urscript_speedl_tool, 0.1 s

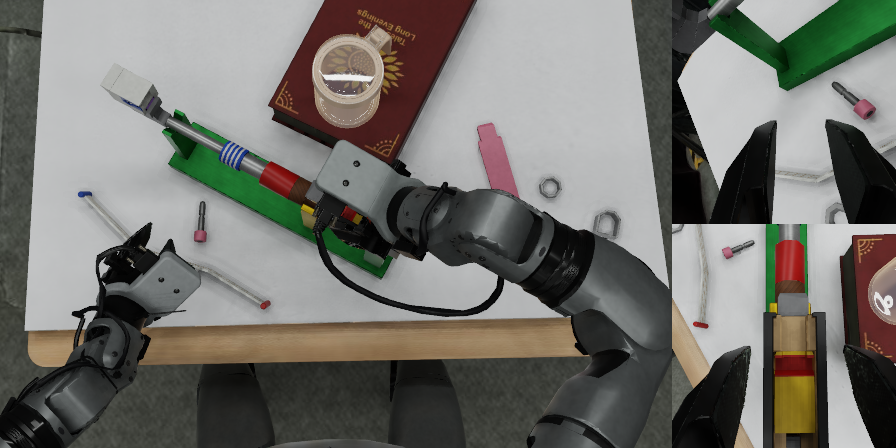R 13 763 165, -51 81 29, 47 -1 88, 53. L -203 853 141, 17 55 82, 63 58 -52, 28. Camera 952, 0 98 18, 100 0 0

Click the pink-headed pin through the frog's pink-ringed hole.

speedl(in_tool([-0.013, -0.010, 0.012, 0.02, 0.04, 0.01]), a=5) # right
rq_move(88) # right
speedl(in_tool([-0.013, 0.021, 0.022, -0.08, -0.39, -0.60]), a=5) # left
rq_move(171) # left
